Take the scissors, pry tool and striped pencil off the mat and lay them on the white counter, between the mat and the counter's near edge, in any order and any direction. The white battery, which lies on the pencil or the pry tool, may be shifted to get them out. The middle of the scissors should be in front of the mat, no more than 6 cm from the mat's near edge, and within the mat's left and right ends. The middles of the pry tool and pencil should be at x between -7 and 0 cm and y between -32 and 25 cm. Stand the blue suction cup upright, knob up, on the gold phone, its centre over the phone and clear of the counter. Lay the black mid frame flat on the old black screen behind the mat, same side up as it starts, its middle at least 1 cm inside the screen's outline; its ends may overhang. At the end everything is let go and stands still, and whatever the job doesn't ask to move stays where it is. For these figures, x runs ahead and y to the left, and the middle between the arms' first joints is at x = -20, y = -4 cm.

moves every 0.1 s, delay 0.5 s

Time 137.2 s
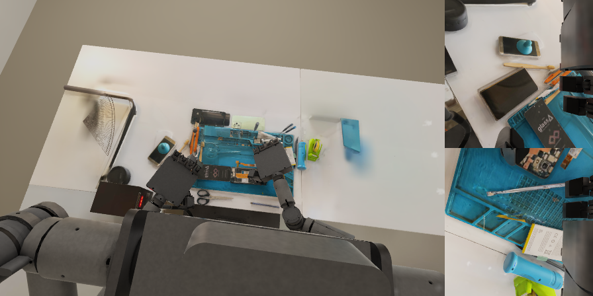C573 R550747302536590477450498414072e602675221 L461719288475596511492487599076e417647189

R504500495
R504500494
R504500494
R503501494
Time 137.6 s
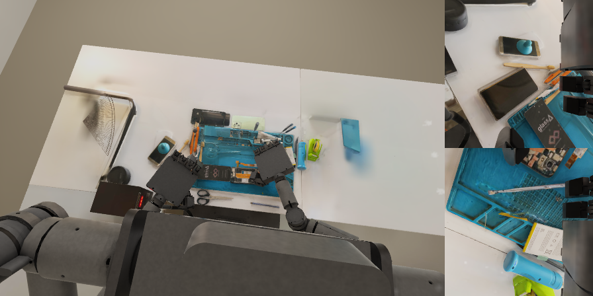C573 R552747301537590478453498412072e605675220 L461719288475596511492487599076e417647189

R503501494
R504500495
R504500495
R504500494
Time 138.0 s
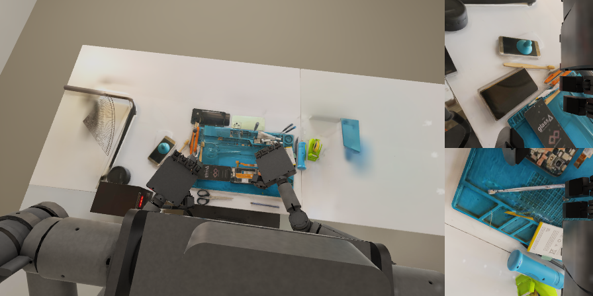C573 R553747298537590479455498411072e608676218 L461719288475596511492487599076e417647189

R504500494
R502501497
hold
hold
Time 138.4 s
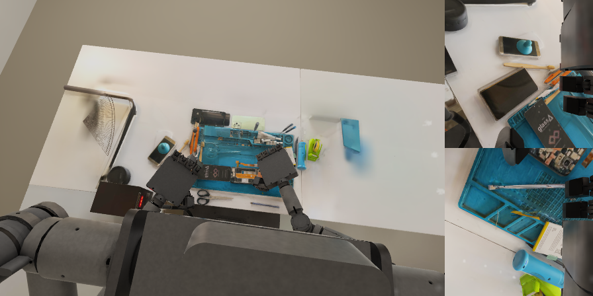C573 R554747296537590479455498411072e609676216 L461719288475596511492487599076e417647189

hold
hold
R499494503
R498489506501499499500
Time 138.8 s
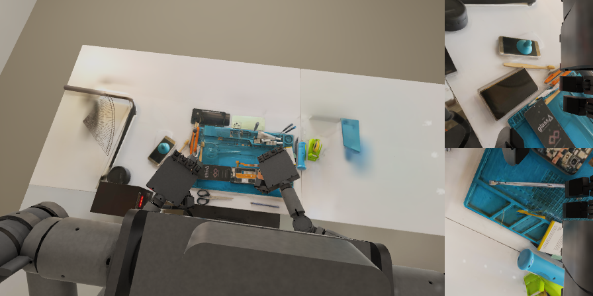C573 R556747294537590479455498411072e611676215 L461719288475596511492487599076e417647189

R494492515501498498500
R491496523501498497500
R491497522502498497500
R493497519502498497500
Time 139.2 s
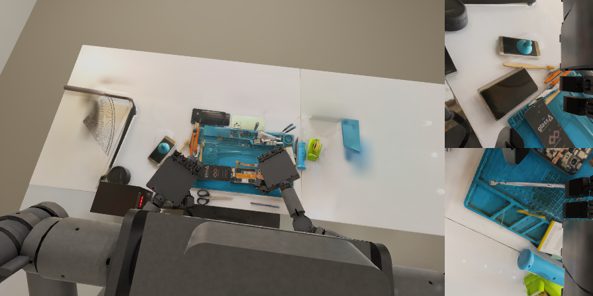C573 R556747294538590479455498411072e611676215 L461719288475596511492487599076e417647189

R496499511
R498499503
hold
hold
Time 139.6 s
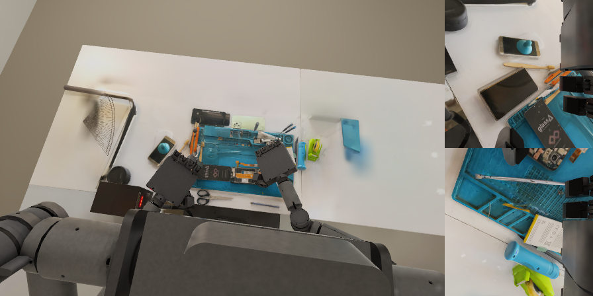C573 R554744301542589481457501410072e608676219 L461719288475596511492487599076e417647189

R501503501
R501506502
R501505499
R501504497
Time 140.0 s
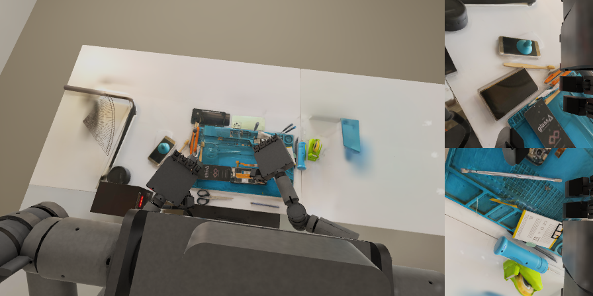C573 R553744306544588483457503410072e605675222 L461719288475596511492487599076e417647189

R501502498
hold
hold
hold
hold
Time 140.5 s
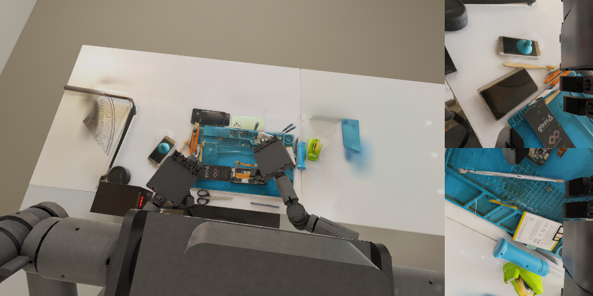C573 R553745305544588482458503410072e605675223 L461719288475596511492487599076e417647189

R500501499
R500502498
R500503498
R500503499
R501503500
R500503500
R500502500
